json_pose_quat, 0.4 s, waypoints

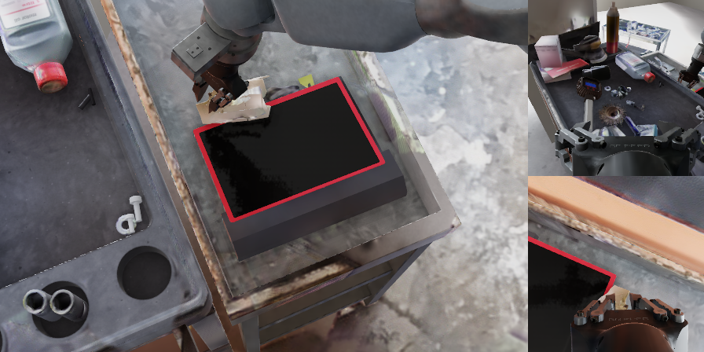R 534 29 -125, 1 23 -97, 81 57 14, 22. L 291 455 174, 73 -33 -59, -38 -92 5, 102. Camera 79 25 865, 31 -6 -95, -18 -98 0
{"right": {"position": [0.534, 0.029, -0.125], "rotation": [0.050, -0.454, -0.883, -0.106], "gripper": 0.022}, "left": {"position": [0.291, 0.455, 0.174], "rotation": [0.108, 0.878, -0.162, 0.437], "gripper": 0.102}}

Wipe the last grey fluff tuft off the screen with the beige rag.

{"right": {"position": [0.559, 0.033, -0.131], "rotation": [0.049, -0.453, -0.884, -0.104], "gripper": 0.017}}
